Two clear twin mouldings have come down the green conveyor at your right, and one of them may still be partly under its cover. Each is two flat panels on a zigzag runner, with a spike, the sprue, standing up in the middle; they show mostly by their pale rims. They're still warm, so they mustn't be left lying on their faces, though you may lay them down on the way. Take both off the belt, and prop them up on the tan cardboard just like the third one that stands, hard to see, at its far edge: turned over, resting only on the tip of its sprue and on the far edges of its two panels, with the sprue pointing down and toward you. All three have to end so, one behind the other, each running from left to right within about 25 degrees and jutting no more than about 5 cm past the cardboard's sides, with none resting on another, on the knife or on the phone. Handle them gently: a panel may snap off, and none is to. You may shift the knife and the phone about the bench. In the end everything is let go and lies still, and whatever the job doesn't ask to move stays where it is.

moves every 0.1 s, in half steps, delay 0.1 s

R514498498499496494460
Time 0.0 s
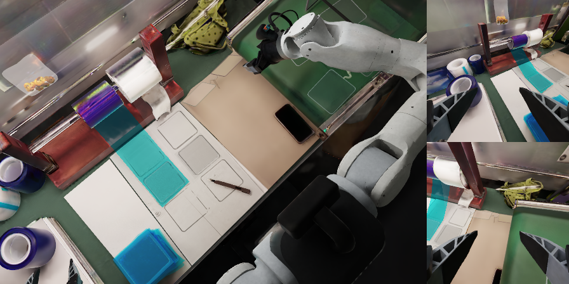C573 R530732392451582530553501585079e634673345 L398731239478559578597503525080e483722172

R525496496500494487460
R549490494498490476465
R572486491495484466484
R586470495498478459495
R604448505507474450500e450330433
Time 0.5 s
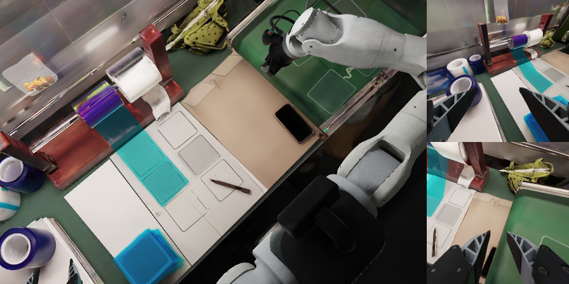C573 R543735387467593518542498591030e632665342 L398731239478559578597503525080e483722172

R612454504505474446500
R616468499502476444500
R613478492499476444500e424402441
R613482489498474446500e406404435
R620482490499474442500
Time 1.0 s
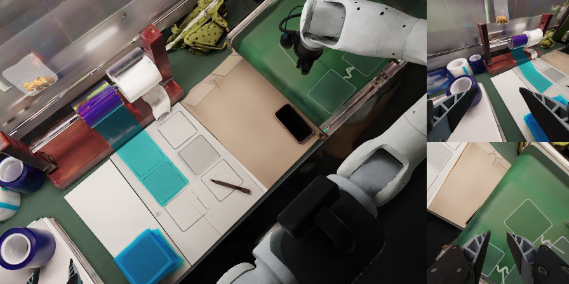C573 R571728385508599513513486598030e618635329 L398731239478559578597503525080e483722172

R618488486497476440500
R601492485495478449500e422462464
R588494486495480456500e430470470
R564490491500486467500
R540496493498492479500
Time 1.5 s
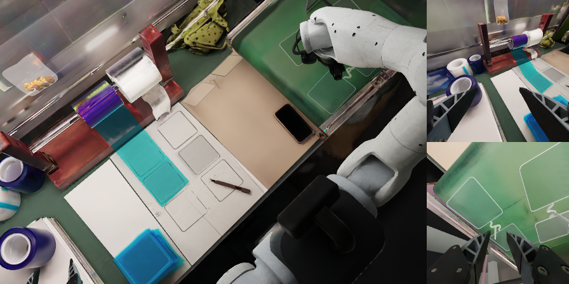C573 R597726382547587517487488598030e601624319 L398731239478559578597503525080e483722172

R520498497499496492500
R507500498
Re491498496
hold
hold
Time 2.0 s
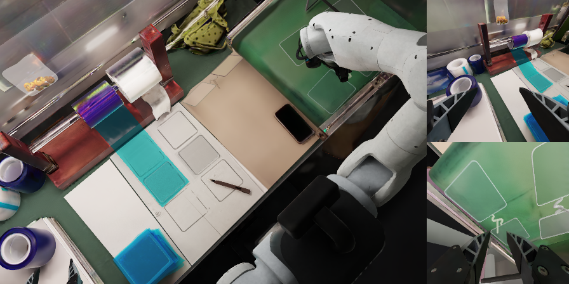C573 R601725382551584517484490598030e598623318 L398731239478559578597503525080e483722172

hold
hold
R506506499
R509510502
R515520504
R521528506498500499500
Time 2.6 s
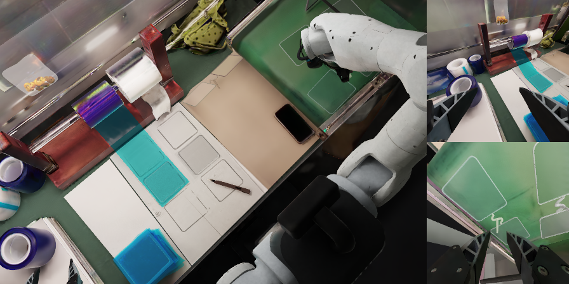C573 R602726382552584518483489598030e598623318 L398731239478559578597503525080e483722172

R526538505e496510522
R528542506e496512525
R523538502498500499488
R519534502498500499488
R514524501498500499493
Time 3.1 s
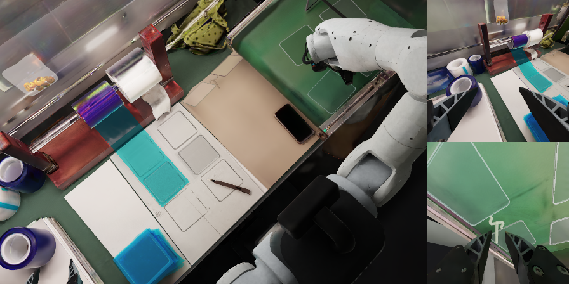C573 R608735384553583518483490598021e598625324 L398731239478559578597503525080e483722172

R510516500
R503508500500500500482
R501504498500502500482
R500502500499500502495
hold
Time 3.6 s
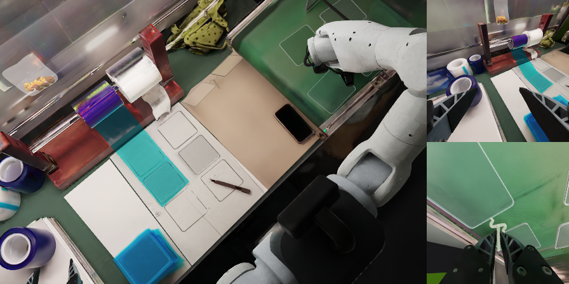C573 R610738384553583518483490598004e599627326 L398731239478559578597503525080e483722172

hold
hold
hold
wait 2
R493494500 L507500510502502501460
R488488499 L514500521500504503460
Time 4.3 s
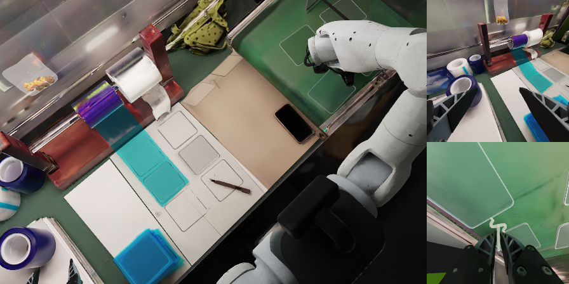C573 R610738384553583517483491598005e599626325 L398731239478559578597503524072e483723172

R467474500504500505496 L528500539502510504461
R447464501507498508496 L538500553504514508480e513498490
R421458499509494514496 L551502573504516511492e517500490
R405458494510492520496 L565510583503520510500
R390458490514490525496e505482456 L579506601506526512500
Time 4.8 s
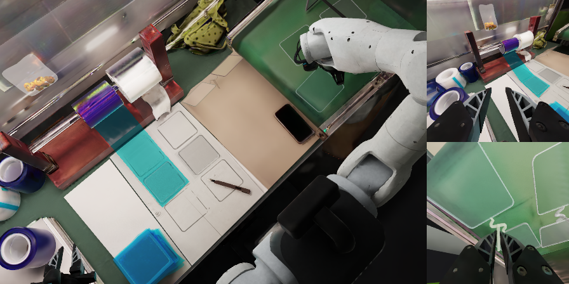C573 R594730383543587523481484597005e599624320 L409731254484554582599510512026e485724171

R381462489514488528496e505484459 L583502612506528515500
R380468490514488528496 L587500617506528515500
R378474489516490529496 L587500617506528515500
R377486488514488528496 L587498615506528509500
R378494486512488527496e478496499 L587496615505528504500
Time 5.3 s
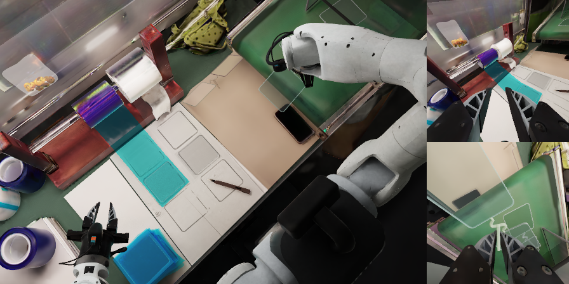C573 R565724380519591536478468592005e601622315 L428732281497549587597521492026e483728176

R378504486511490526496e462496501 L583492612500526493500
R381506489513490522496 L585488611495524484500
R380510487512488524496 L579482609489522474500
R377512488511488526496 L577478607486520465500
R391510489509490522496e449506515 L573470607482518457500
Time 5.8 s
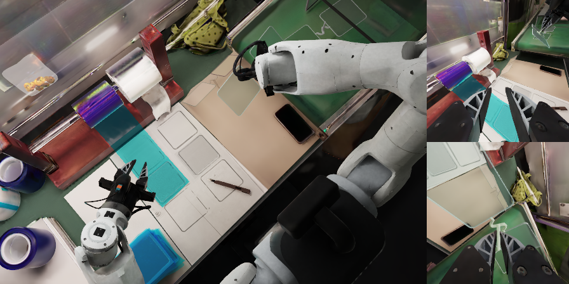C573 R532724377493588548480452585005e594622318 L450730309523551583596504471026e467724190

R407510488508492519496e448506509 L576464609481518448500e442496641
R435506494508494513496 L575460611481518446500e438452623
R456508495504496508496 L573464607478516446500
R478502499 L559474594476514455500
R493500500 L555478586480514460500
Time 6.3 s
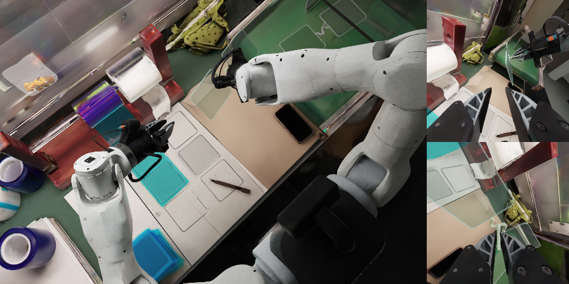C573 R514726375478583552483445581005e585624321 L471722336560543567578451461026e452717220

L542484571484510468500
L534490558486508475500
L525492541490506480500
L517494528492504487500
L505498514496500495500
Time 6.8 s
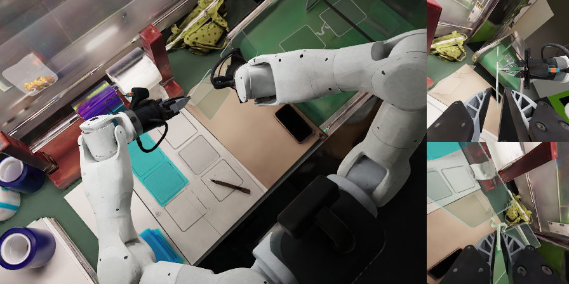C573 R513726375478583552483444581005e585624321 L481719351576533556559428462026e450707239

L502500504
hold
hold
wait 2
L505504506
L510508513
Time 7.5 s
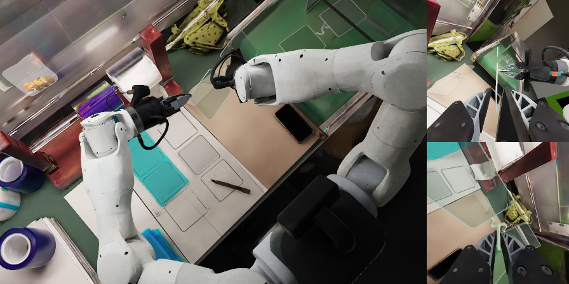C573 R513726375478583552483444581005e585624321 L481718352576532556558427463026e450705241

L526514525500502503500
L536520532e504486525
L544522535e504484525
L539526532
L532516524499500502490
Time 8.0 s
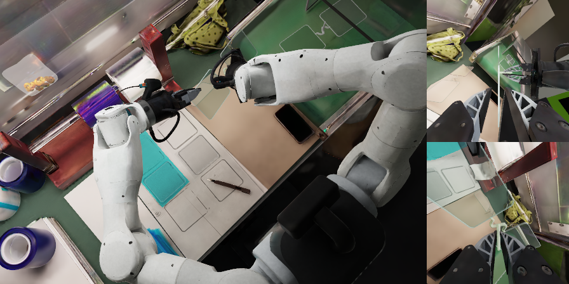C573 R513726375478583552483444581005e585624321 L489723359576533556559428463026e451704246

L524510515499500502490
L512506507500500500479e498486506
L508500503500502500483e496484502
hold
hold
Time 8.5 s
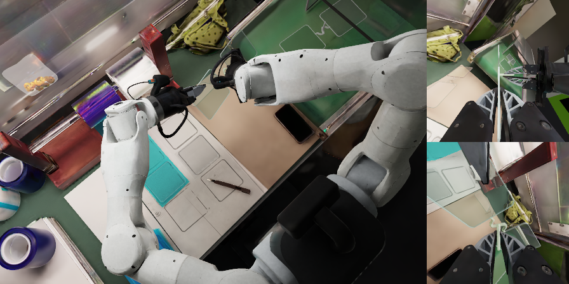C573 R513726375478583552483444581005e585624321 L493724362576534556559428463003e452703248

hold
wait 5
R500500500500500500528
R500500500500500500528
R498500499500500500518
L499494502
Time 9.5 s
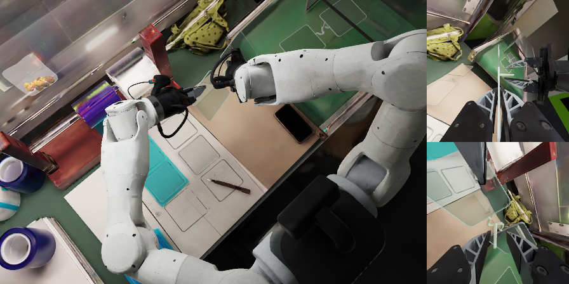C573 R513726375478582552483444581030e585624321 L493725362576535555560429463003e452703249

L499494502
L499496502
hold
R503492492 L496500495
R506484485 L493500490
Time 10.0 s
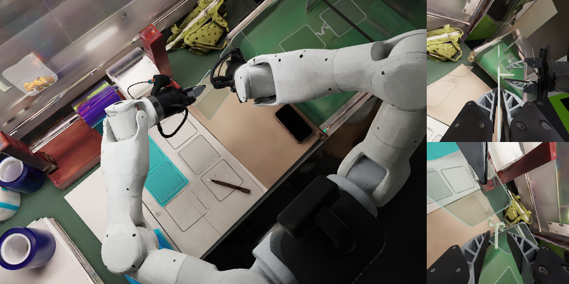C573 R513725375478582552483444581030e585624320 L493725362576534555559429463003e452703248

R517472480499500494500 L488506483505500506498
R526464482499500492500 L487512480509502512498e486478475
R542468504500500480500 L486520475516504522498e485474466
R558480523498500469500 L483524472520506533498
R573500557499502457500 L490526473529508542498
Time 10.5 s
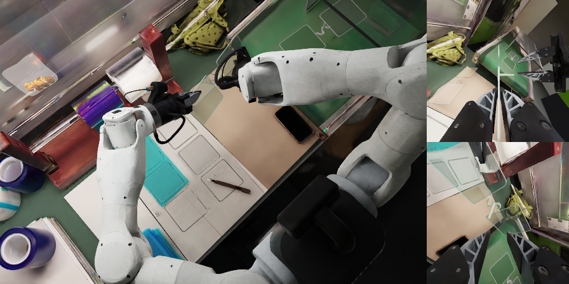C573 R521720373489585551475448582030e587622316 L489727358572538558567441456003e450700242

R581516578499502447500e422506491 L496532475536508549498
R588530586496502442493e397516498 L502544477539510552498
R588530586498500439493 L504554481539510552498
R594536575497502440500 L509574482539510552498e502534457
R597542565497502440500 L510586483541510553498e505544459
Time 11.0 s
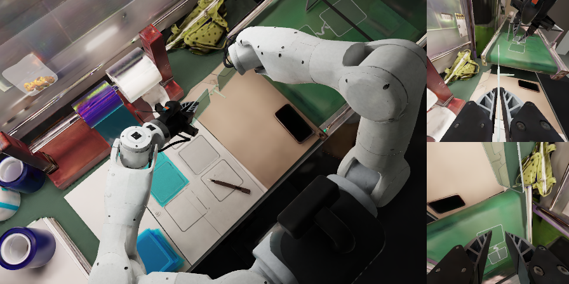C573 R544723393531581549455467583024e570626317 L487738354556546569579497438003e448701231

R604546555496502442500 L516602489540508547498
R608550546495502444500 L518612493540508547498
R602546541495502454500 L529616502532508541498
R593544539496500462500 L539610514528508533498
R572532537496500475500 L549596534524506525498e535570541
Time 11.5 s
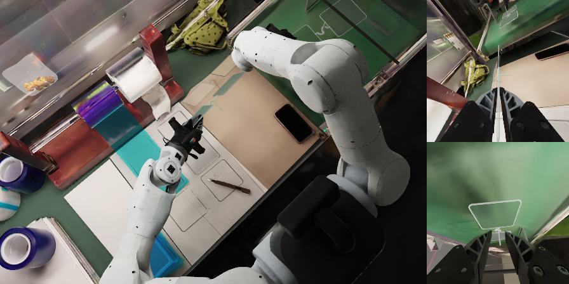C573 R570732408565559547446492584024e553639326 L490763354541539582563553443003e451713228

R556528532496502485500 L554590545516504519498e542572551
R538516523 L557570555512502511498
R525512514 L554558555507502508498
R511506508 L544550545
R506504502 L535544536503500502498
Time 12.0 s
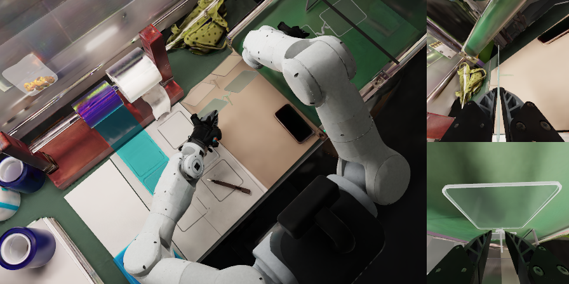C573 R581737414571553546446498584024e551646332 L504783368539534586552569449003e461727242

L520532523
L516524512
L505516506
L506510505
L504506501
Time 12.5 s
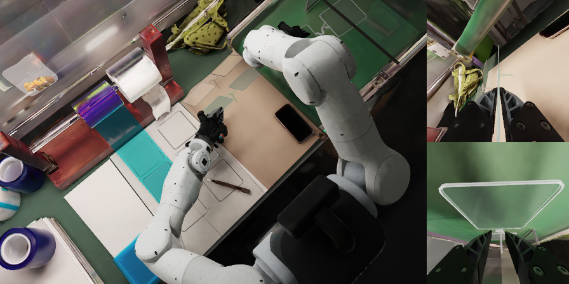C573 R581737414571553546446498584024e551646333 L506788372538534586552570450003e465730248

L504502501
hold
hold
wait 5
R505498504502500497500 L500500497500502500524
R508498509505500494500 L500500497500500500524
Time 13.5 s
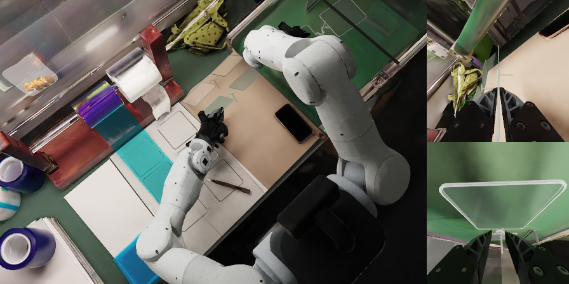C573 R581737414571553546447498584024e551647333 L507788372539533586552570450010e465730247

R518498516508500489500 L493498490499500502516
R523498522511498486500 L490494480
R528498526511500486500 L480486463
R528498529510500487500 L477480450
R525498526506500492500 L473478445
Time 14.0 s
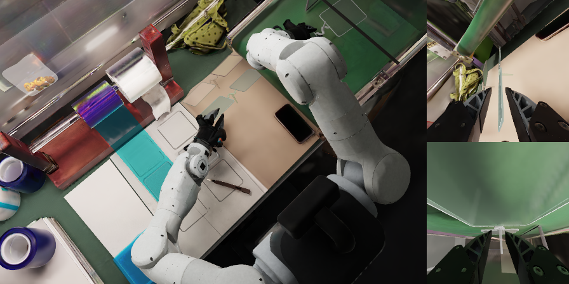C573 R587736419576542550446497584024e549651335 L505786367539533586551570450026e462729243

R523500520 L476476445
R515500514500500500495 L481482458
R508500509500500500495 L488488473e494498465
R504500505500500500492 L495494486e500504480
R500500503500500500492 L496498495
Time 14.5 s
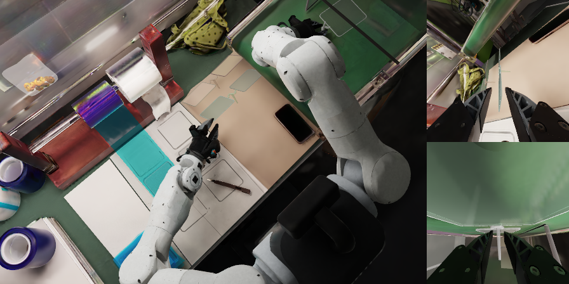C573 R591736423577539551446497584018e550654338 L500782356539534586551570450026e457726232

R499498502500500500492
R499498502500500500494
R500498500500500500495
R500498500502500501495
R500498500502500501495
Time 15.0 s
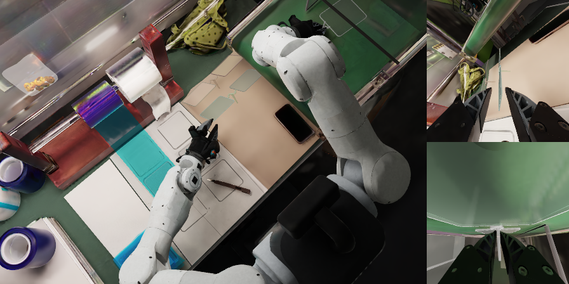C573 R592736423577539551446498584006e550654338 L500782356539534586551570450026e458726231

R498498499500500500495
R497500500500500500495
R500500500500500500506
hold
hold
hold
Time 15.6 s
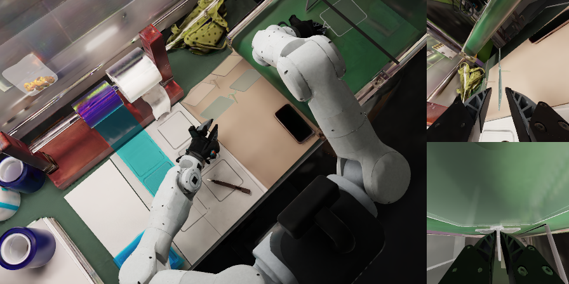C573 R592736423577539551446497584005e551652337 L500782356539534586551570450026e457726231

R493502490496500505500 L503498500496500495500
R487504480493500510500 L507494498491500488500
R478508463485500524500 L513484500487500478500
R470510450478498536500 L514474501482502471500
R463510435471496546500 L519464502474502461500
R461510428466494549500 L523458502470502453500
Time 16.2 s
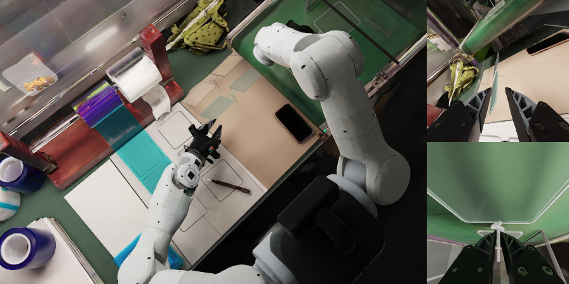C573 R585739413564563544444499583005e558642333 L504778355548538579565545439026e457725232

R458506426467480540500 L526456502467502450500
R457502428473466530500 L526456502465502449500e510512513
R455502429480454513500 L526456505467502448500e515520516
R459504435487448500500 L529462504465500444500
R471508446492458497500 L532468507463502445500
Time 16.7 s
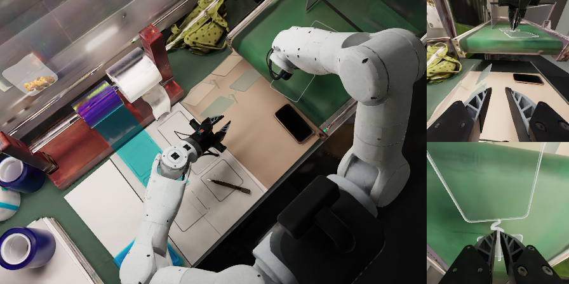C573 R574742394536584541419505559005e572628324 L512768354569532565572486432026e459727236

R480510463495470496500 L536472509465502446500
R490510480497484498500 L540478513465502446500
R496508489 L543484512462502447500
R497504498500498500516 L545486516462502447500e545538533
R498502499500498500516 L545486516463502445500e552542531
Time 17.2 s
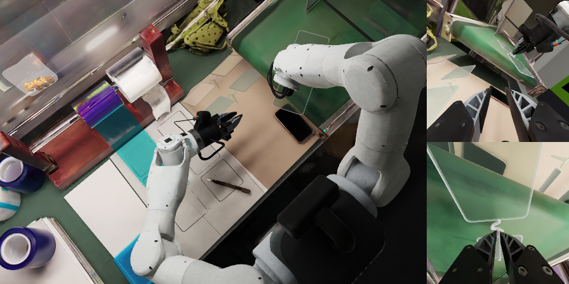C573 R571744389531584544412508547011e573625319 L523761356583515554549432445026e466732244

R500488500500500500510 L547486517463500442500
R498476499 L547488517463500445500
R499450502 L548490516464502448500
R499428502 L546492515465502449500
R500416510 L538494513469502457500
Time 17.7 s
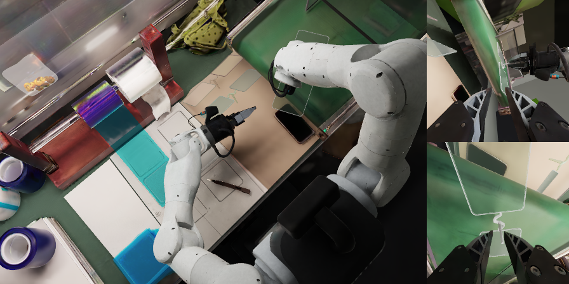C573 R571737388532585543412509547021e575623316 L534757359585492552509405470026e477740250

R502416511 L532496511475502466500
R503436510 L520496510482500477500
R503456510 L515498506489500484500
R504478505 L506500502496500492500e496496505
R502492504 L503502502e492494504
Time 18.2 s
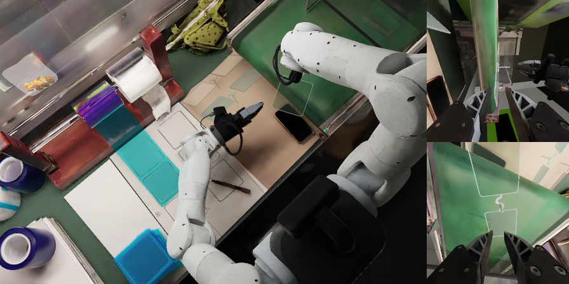C573 R572723390531584544412508547021e581619307 L540755361582479554484402487026e484744253

L500506500
hold
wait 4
L507502500500496500500
L514504501501494498500
L528502503501492496500
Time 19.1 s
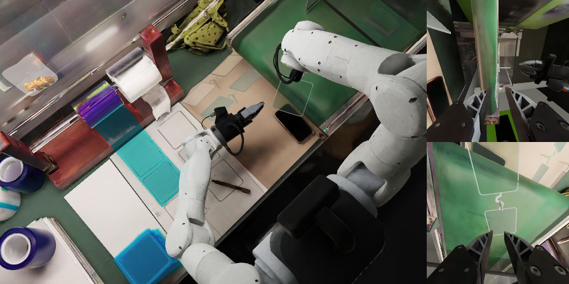C573 R572722390531584544412508547021e581619306 L542756362581479555485402486026e484744253

L537500508501492496500
L549494514502494494500e521508508
L552492524501494496500e525504516
L550492523
L541488525
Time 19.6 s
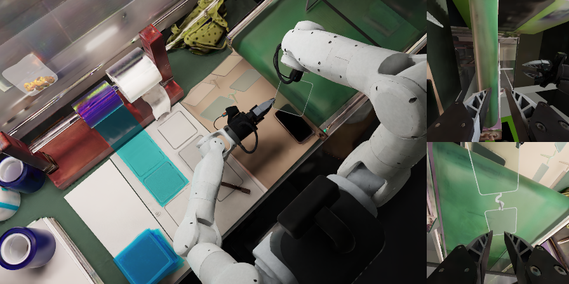C573 R572722390531584544412508547021e581619306 L552755366577477560483403484026e489746254

L527494520500500497490
L518494513498500499490
L508498506500500500479
L503496502501500498483
hold
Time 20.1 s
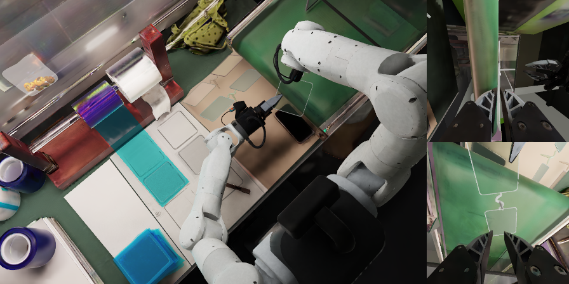C573 R572722390531584544412508547021e581619306 L556754369576476560482403484003e493746257

hold
hold
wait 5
L495496496
L490490493
L478478483501502506498
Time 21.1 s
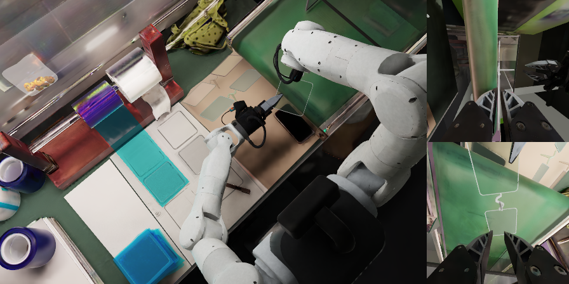C573 R572722390531584544412508547021e581619306 L556754369576476560482403485003e491745256

L465468476504502511498
L446450469509504522498
L436440462509506532498
L421430459514506545498
L416430455518510556498
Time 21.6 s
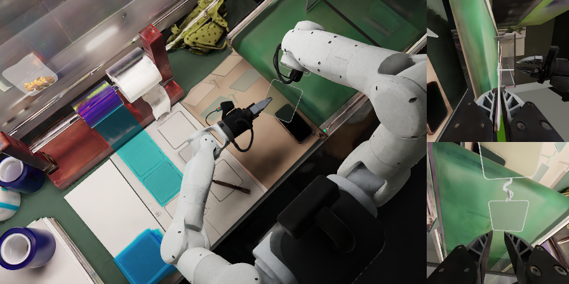C573 R572722390531584544412508547021e581619306 L544746361582492557503402483003e478741248

L410430453522510561498
L410434453522510564498
L416446452523510562498e421406466
L419456455529510562498e430404460
L424478451532510561498
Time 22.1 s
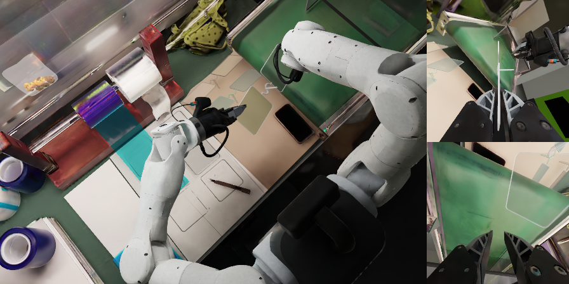C573 R572722390531584544412508547021e581619306 L521734349580529552552423464003e457723239

L431488449534510558498
L440504450537512555498
L444512451539512554498
L457532458541510553498
L469546464540512550498
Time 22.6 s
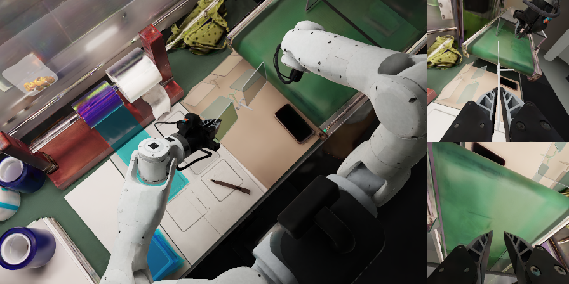C573 R572722390531584544412508547021e581619306 L501736338560550563578484439003e450710221

L490572470539512549498
L500586477540510550498
L518600483538510546498
L524606491538510543498
L536604502531510536498
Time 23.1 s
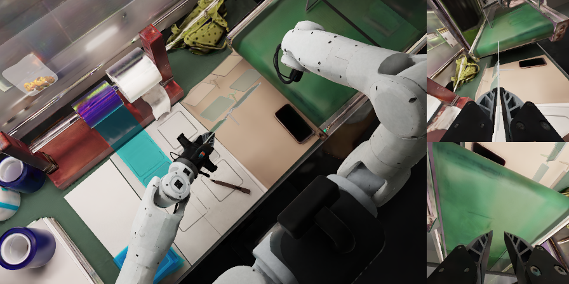C573 R572722390531584544412508547021e581619306 L499754335543547577568540438003e452712211

L544598515526508529498e528568519
L552586534522506521498e534576538
L559580544516504515498
L559566551512504511498
L556558549507504508498
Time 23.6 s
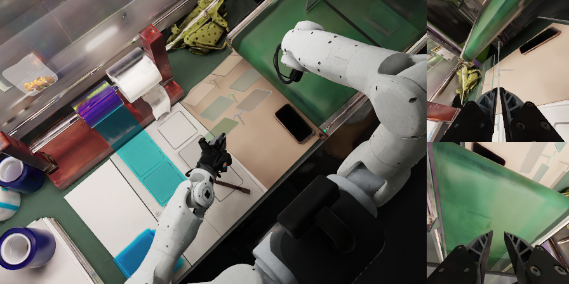C573 R572722390531584544412508547021e581619306 L510777344536538585551568448003e458727219

L543546542504502505498
L533540532503500502498
L520528523e524526521
L514522511
L507512508
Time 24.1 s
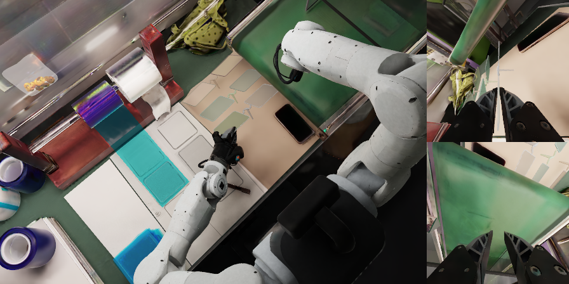C573 R572722390531584544412508547021e581619306 L518787353536536586548572450003e465736229

L504506505
L503502502
hold
L503498500
L504498501
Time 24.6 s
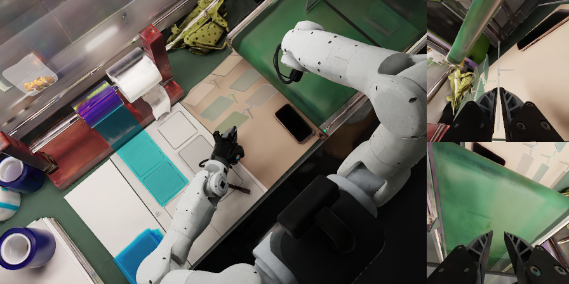C573 R572722390531584544412508547021e581619306 L519789354536536586548572450003e466737230

L504498501
hold
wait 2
L501498498500502500524
L500498497500502500524
L493496490499500502516
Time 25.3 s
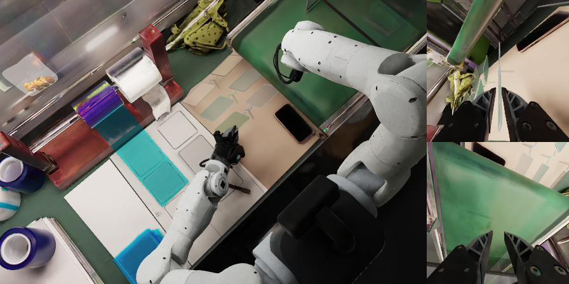C573 R572722390531584544412508547021e581619306 L519788354537536586548572450017e466737230

L489494482
L482486464
L475480449
L473478445
L476478445
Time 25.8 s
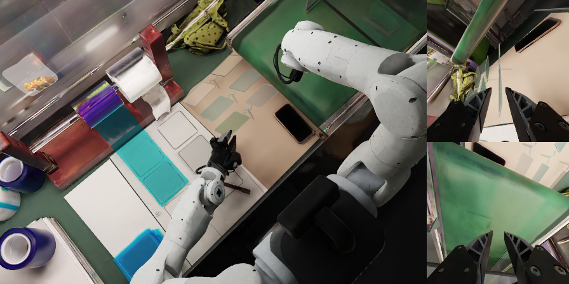C573 R572722390531584544412508547021e581619306 L515785345536536586548572449026e463733223

L481484458
L486490472e498492466
L495494486e503500480
L499500494
hold
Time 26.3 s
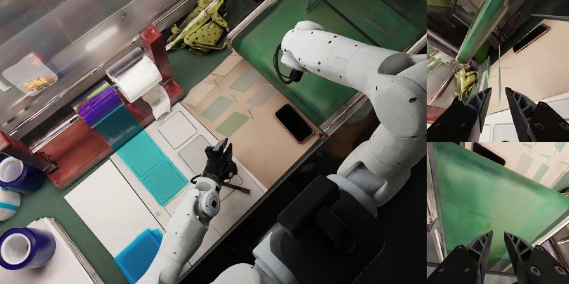C573 R572722390531584544412508547021e581619306 L512781338536536586548572449026e460730214

hold
hold
hold
hold
hold
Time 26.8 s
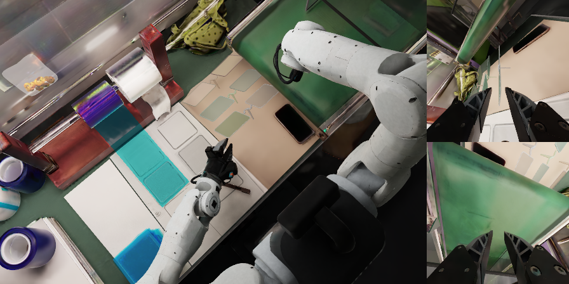C573 R572722390531584544412508547021e581619306 L512781338536536586548572449026e461730214

hold
hold
hold
hold
hold
